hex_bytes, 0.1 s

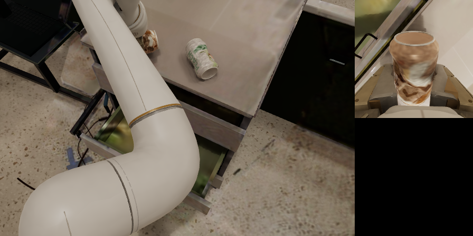R -111 512 545, 6 93 37, -29 -34 90, 61. Camera 1330, 0 86 50, 100 0 0

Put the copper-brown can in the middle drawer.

80A8087B18017F87F9E07
